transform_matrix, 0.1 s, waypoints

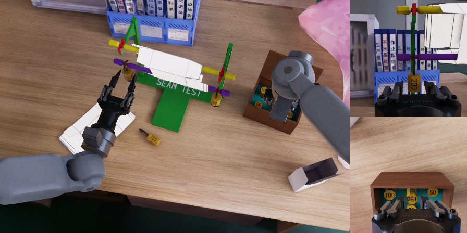R 629 -196 83, 21 -5 -98, 19 98 -1, 29. L 596 247 167, 100 -10 0, -10 -100 0, 44. Camera 92 -6 1163, 38 8 -92, 21 -98 0
right matrix: -0.958 0.194 0.212 0.629 0.189 0.981 -0.047 -0.196 -0.217 -0.005 -0.976 0.083; gripper: 0.029
left matrix: 0.001 -0.098 0.995 0.596 0.001 -0.995 -0.098 0.247 1.000 0.001 -0.001 0.167; gripper: 0.044

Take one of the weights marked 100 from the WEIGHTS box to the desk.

right matrix: -0.959 0.187 0.211 0.629 0.181 0.982 -0.046 -0.196 -0.216 -0.006 -0.976 0.107; gripper: 0.028
left matrix: 0.000 -0.098 0.995 0.596 0.000 -0.995 -0.098 0.248 1.000 0.000 0.000 0.167
